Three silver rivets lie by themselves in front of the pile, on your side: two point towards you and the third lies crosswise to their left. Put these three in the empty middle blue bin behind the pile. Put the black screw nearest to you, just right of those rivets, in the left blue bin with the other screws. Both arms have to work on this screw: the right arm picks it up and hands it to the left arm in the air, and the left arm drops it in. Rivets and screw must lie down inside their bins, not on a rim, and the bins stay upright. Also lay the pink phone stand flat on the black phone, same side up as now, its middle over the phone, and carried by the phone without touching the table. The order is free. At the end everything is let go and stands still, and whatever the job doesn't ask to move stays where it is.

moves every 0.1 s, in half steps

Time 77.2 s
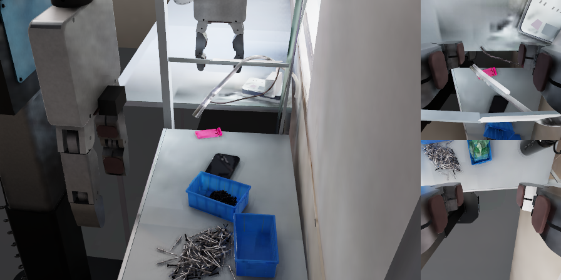C534 R462613387502600498482499402101e426556338 L508662600499600501599501486102e478613642

R505512509500498500500 L500484500
R515522522500494500500 L500466498
R528550540500488500489 L498430498500504498500
R539574559502484500489e529532518 L498400498
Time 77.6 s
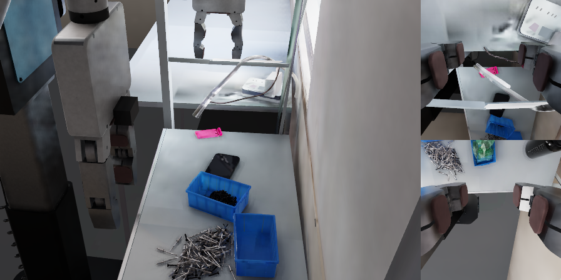C534 R466622392501600499487499401090e430561340 L506652601498600502599502485102e481606640

R542588569502482502490e534538523 L499380496502504498500e529396488
R543596571500480502490 L497372496e525380490
R533602574500480502489 L498378474504506497500
R525604577502480502490 L498388446504508497500
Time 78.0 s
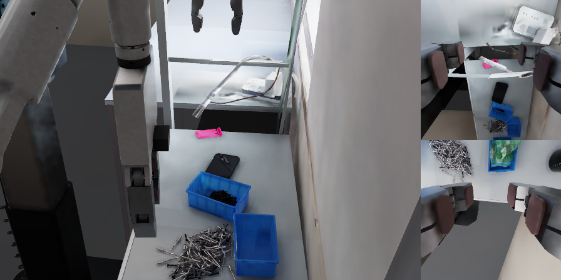C534 R475643406500600499501499400070e437571346 L505627596499600504598502482102e487586633

R513606577502482502490 L499442407504510497500
R503606576500484500491e524542529 L501492381504510497500e516466419
R493606576500484500491e520536527 L500516373506512497500e512476419
R484606571500484500490 L500522377506510497500
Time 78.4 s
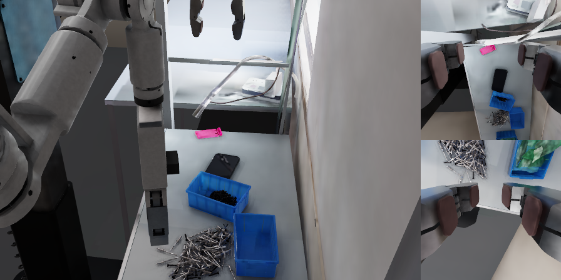C534 R476663419500600499510499401050e442580351 L505625575501600507597500477102e490577617

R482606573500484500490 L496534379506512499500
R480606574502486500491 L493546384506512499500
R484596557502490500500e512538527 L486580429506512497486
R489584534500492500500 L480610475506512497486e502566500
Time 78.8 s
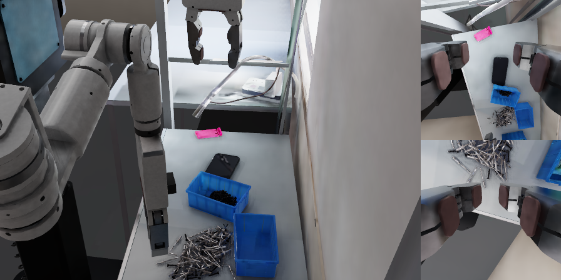C534 R472688433500600499520499402040e446592358 L504639553504599511595499469088e491584601

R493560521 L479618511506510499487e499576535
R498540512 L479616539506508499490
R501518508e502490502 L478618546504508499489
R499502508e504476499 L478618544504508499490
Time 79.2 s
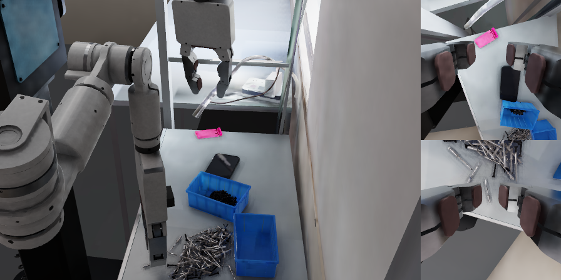C534 R471697434499600499522499402039e446595359 L500662559506599514593500464065e490600609

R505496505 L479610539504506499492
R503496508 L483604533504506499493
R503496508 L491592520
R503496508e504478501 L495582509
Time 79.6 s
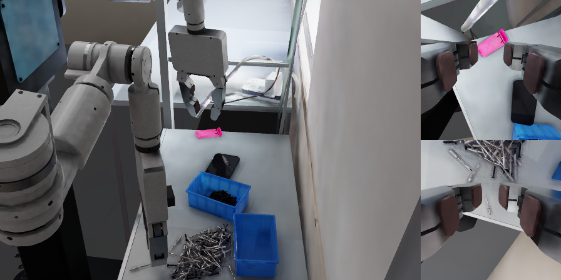C534 R471696434500600499522499402039e446594358 L497684565507598516592499461056e485615619

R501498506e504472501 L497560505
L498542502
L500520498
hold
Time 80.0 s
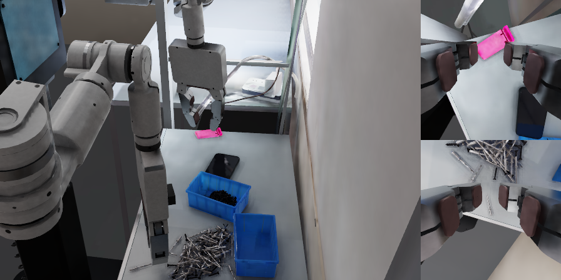C534 R472696435500600500522500402039e446591358 L496694566507598517592500461056e482620622

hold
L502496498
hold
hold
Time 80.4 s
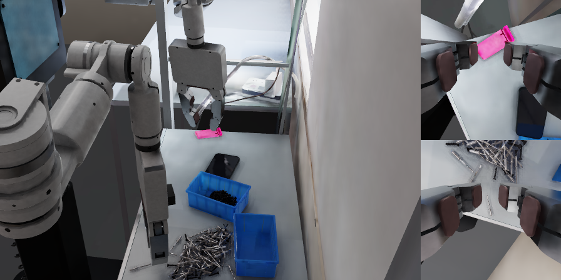C534 R472696435500600500522500402039e446591358 L496694566507598517592500461056e482620622

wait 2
R494492499500496500500
R488486498500494500500
R469490496500480500500
R452494491500466500500e474218526
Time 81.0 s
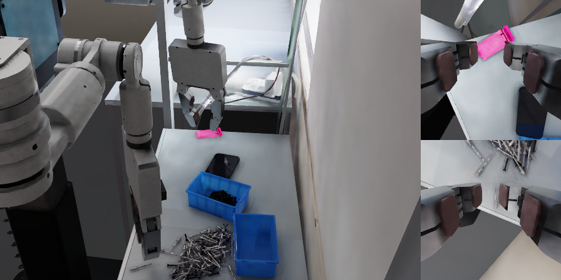C534 R465695438498600502533503406040e445575358 L496694566507598517592500461056e482620622

R480498471495480497500
R506508471493496495500
R499510494
hold
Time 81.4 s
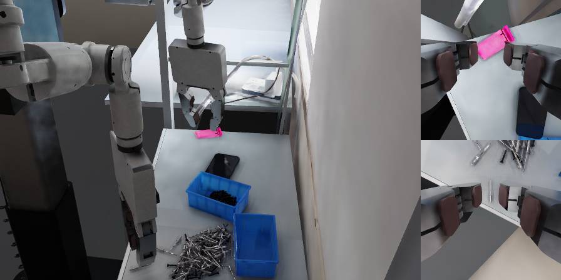C534 R463696434500600500539500408039e442550363 L496694566507598517592500461056e482620622

hold
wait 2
R500502500500500500491 L500502502500500500480
R500504500500498500491 L499504504500500502480
R498504500 L499504504
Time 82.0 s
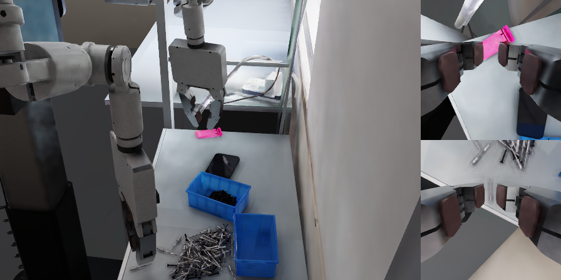C534 R463696434500600500539500408030e442550364 L496694566507598517592500461035e482620622

R500504500e497484510 L500504502
R500504500e497482510 L498504502
R500504498 L499504504e492516499
R500504500 L499504504e492518499
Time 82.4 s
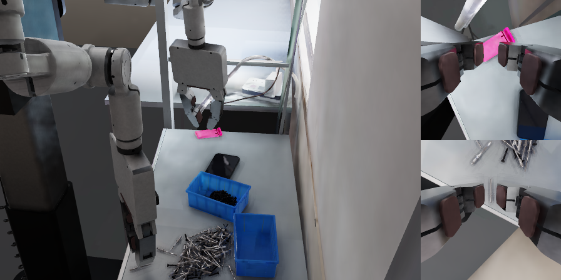C534 R463697434500600500539500408030e442548365 L496695567506598517592501461036e481621622

R500504500 L496504501
R500504500 L498504502
Re498480512 L500504502
R498502500500498500495e496478515 L500504500500500500481
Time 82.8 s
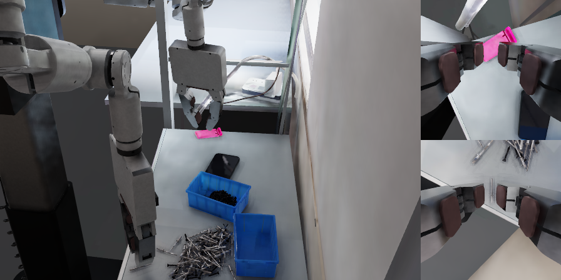C534 R463698434500600500540500408027e442547366 L496696567506598517592501461027e481623622

R501502496500498500495 L498504502500500498481
R500504498 L498504502
R500504500 L499504504
R500504500e500486514 L499504504
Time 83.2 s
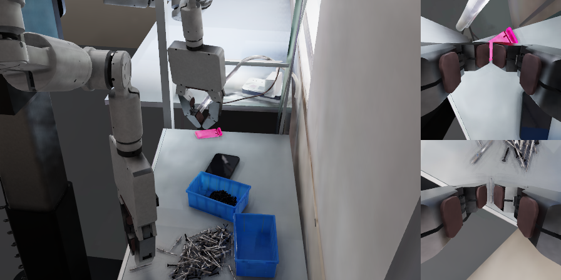C534 R463698434499600500540500408024e442546367 L495697568507598517592500460015e480623623

R498506500e498482516 L499504504
R500504498 L498504502
R500504498 L498504502
R500504500 L500504502
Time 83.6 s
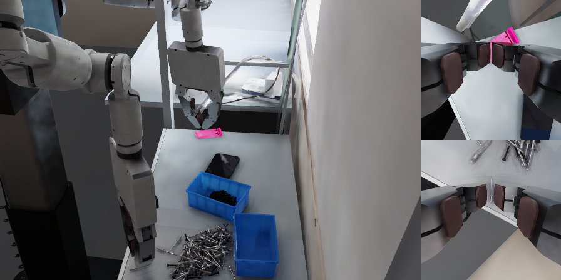C534 R463699434500600500540500408023e442544369 L495697568507598517592500460016e480624623

Re500488512 L500504502
R500504500e498484516 L498504502e494512499
R502504498 L500506500e493512497
R500504500 L500506500
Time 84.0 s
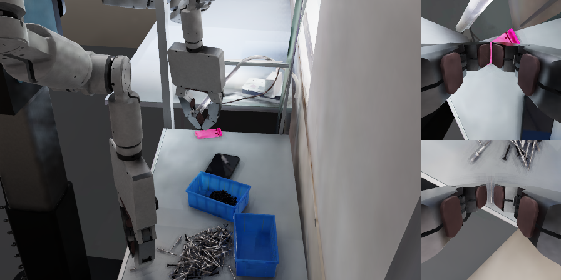C534 R462700434499600500540500408023e442542370 L495698569507598517592500461016e479625623

R500504500 L498504500
R500504500 L498506500
R500506500e500488514 L500506500
R500506500e500486516 L500504500
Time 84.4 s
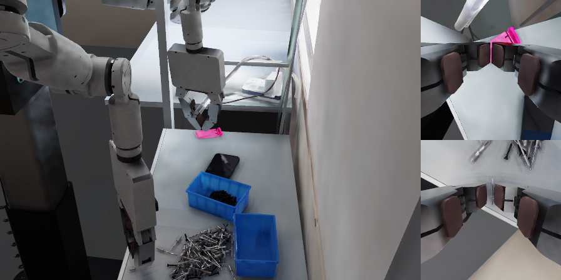C534 R462701434499600500540500408024e442541372 L495699569507598516592500461016e479626623

R502504498 L500504500
R502504500 L500506500
R500504500 L500506500
R500504500 L500504502
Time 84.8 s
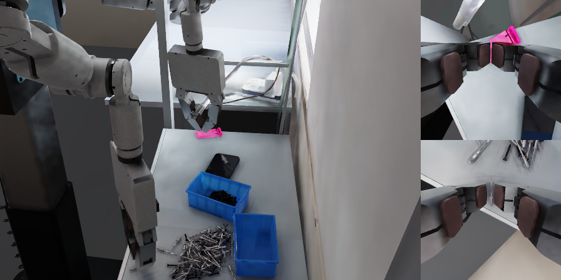C534 R463702434500600500540500408023e442541373 L495700568507598516592500461016e479626623

R500504500e500488514 L500504502
R500506500e499486518 L500506500
R502504498 L500506500
hold
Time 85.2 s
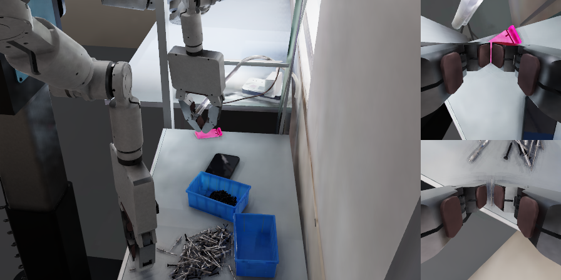C534 R462703434499600500540500408024e442539375 L495701568507598516592500461016e478627624

R500502500
R500504500 L500502500
Re498490514 L500504500
R500502500e498486516
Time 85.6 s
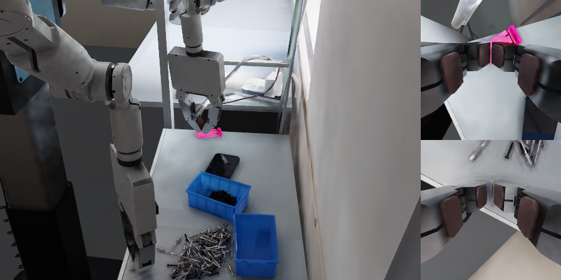C534 R462703434499600500540501408024e442538376 L495701568507598516592500461016e478627624

R502502498 L500502500
R500504500 L500504500
L500504502
R500502500 L500504500
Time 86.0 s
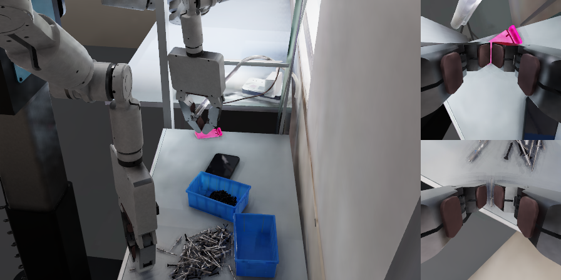C534 R463704434500600500540500408024e442538377 L495702569507598516592500461016e478627624

R500504500e498488516 Le495510497
R502504500e499486518 L500504500
R502502498 L498504498
R500502498
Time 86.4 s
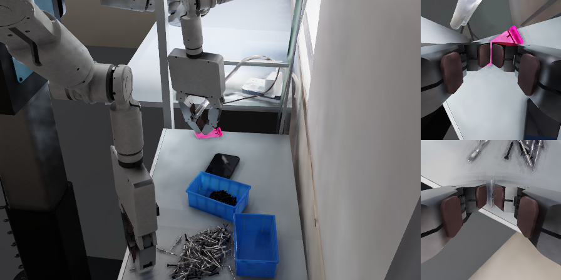C534 R463704434500600500540500408024e442536379 L495703569507598517592500461016e477628624

R500504498 L500504500
R500504500 L500504500
Re500492516
R500504500e499488518 L500504500
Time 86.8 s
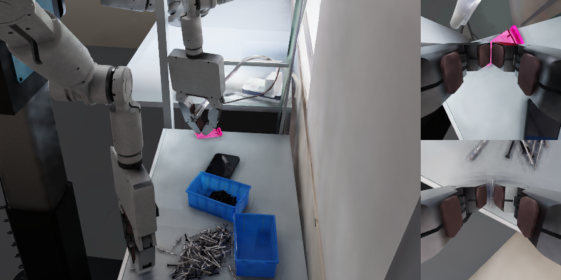C534 R462705434499600500540500408024e442536380 L495703569507598517592500461016e477629624

R502504498 L500504500
L500504500
R502502500
R500504500 L500502500
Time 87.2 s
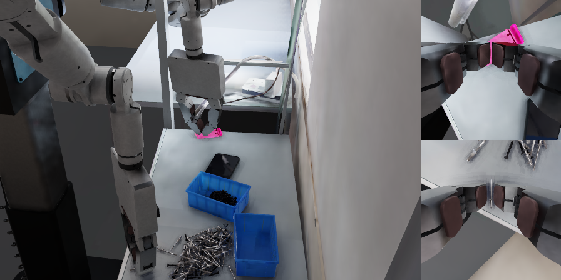C534 R463705434500600500540500408024e442535381 L495703569507598516592500461016e477629624

L500504500
R500500500 L500500500
L500500500
L500500500
L500498500
L500496500
L500494500
hold
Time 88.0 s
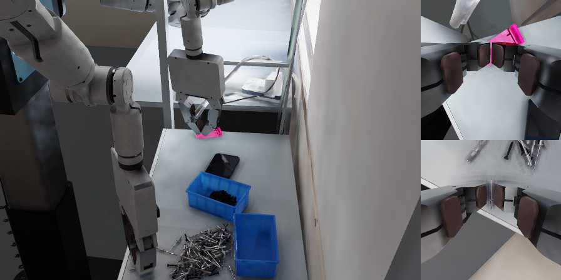C534 R463705434500600500540500408023e442535382 L495703569507598517592500461016e477629624

hold
R500502500
R500504498
R500500500
R500500500
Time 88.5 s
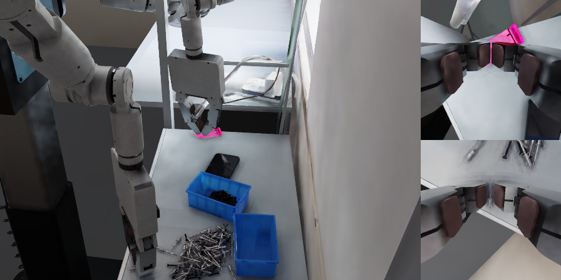C534 R463705433500600500540500408024e442535381 L495703569507598517592500461016e477629624

R499506508
R500500500
R500506512
R497502507
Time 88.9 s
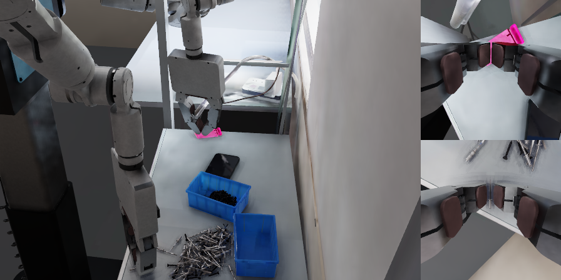C534 R463706433500600500540500408023e442535381 L495703569507598517592500461016e477629624

R499500504500498500500
R498500502500498500492
R500502502500498500492
R500504500
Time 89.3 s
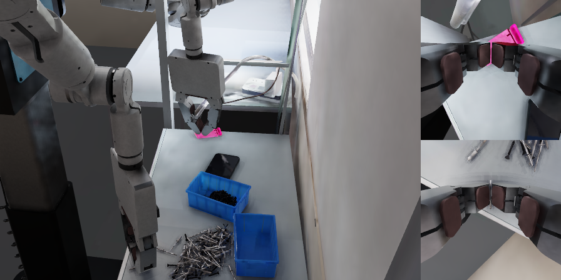C534 R463706434500600500541500409015e442535382 L495703569507598517592500461016e477629624

Re498490514
R500502500e496488517
R502502500
R500502500
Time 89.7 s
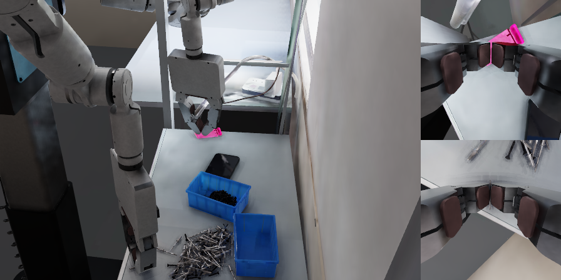C534 R463706434500600500541500409015e442534384 L495703569507598517592500461016e477629624

hold
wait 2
R498490498
R497480496
R500476500
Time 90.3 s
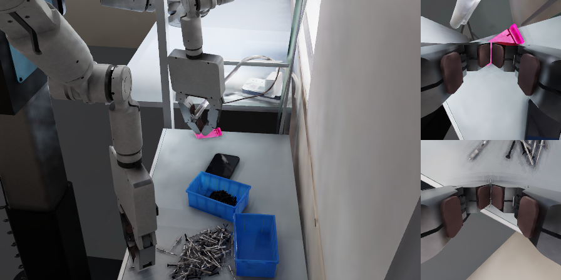C534 R462705434500600500542500409016e441533384 L495703569507598517592500461016e477629624

R502486500
R502498500
R500500500
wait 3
R500494500
